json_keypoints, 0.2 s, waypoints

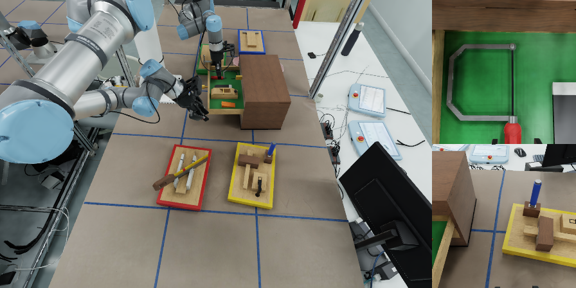R 344 -471 276, 62 4 -79, 7 -100 0, 37. L 388 -40 159, 12 -3 -99, 7 -100 3, 42. Camera 415 -1131 1006, -2 57 -82, 100 5 1
{"right": {"points": [270.4, -476.4, 370.6, 342.3, -443.0, 276.2, 346.1, -499.7, 276.2]}, "left": {"points": [373.6, -36.8, 277.8, 389.9, -70.6, 159.7, 385.5, -9.0, 157.6]}}

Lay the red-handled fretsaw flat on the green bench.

{"right": {"points": [270.4, -476.3, 370.7, 342.3, -443.1, 276.3, 346.1, -499.4, 276.2]}, "left": {"points": [374.5, -35.2, 272.6, 390.7, -68.6, 154.4, 386.3, -7.0, 152.5]}}
